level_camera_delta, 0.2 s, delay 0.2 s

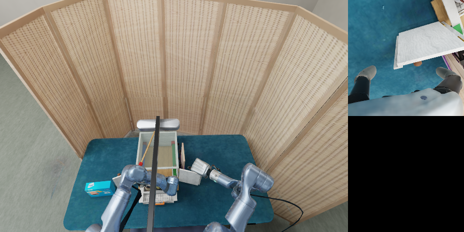R 159 1036 501, 9 97 24, -87 -4 50, 94, tips 8 76 137, 1 157 143, -13 85 74, -31 81 76, -47 82 64. L -148 1093 461, 20 98 6, -84 15 52, 78, tips -13 75 132, -1 142 149, 13 71 73, 29 75 69, 47 77 66. Camera 1283, 1 73 69, 100 -1 0

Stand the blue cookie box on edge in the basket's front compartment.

R500500500500500500506 L516479472476498470497t500501499i500500500l500500500
